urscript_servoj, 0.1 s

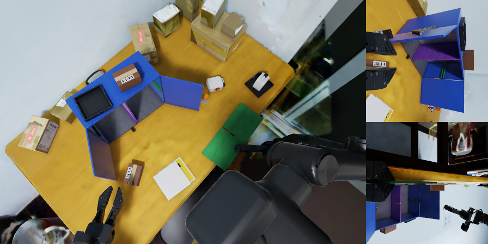R joints 56 -38 -7 -84 94 -27 -71, 121 -293 3, 73 68 0, 0 0 100, 5. L joints 50 60 27 -133 45 9 -29, 352 186 167, 54 -75 -38, -81 -58 0, 25. Camera 163 26 1028, 21 -22 -95, -73 -69 0
servoj([0.9753, -0.6699, -0.1158, -1.4618, 1.6389, -0.4688, -1.2475]) # right
rq_move(243) # right
servoj([0.8753, 1.0392, 0.4651, -2.3152, 0.7803, 0.1513, -0.5116]) # left
rq_move(196) # left

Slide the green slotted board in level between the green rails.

servoj([1.0335, -0.6765, -0.1508, -1.5268, 1.6130, -0.4693, -1.2210]) # right
rq_move(255) # right
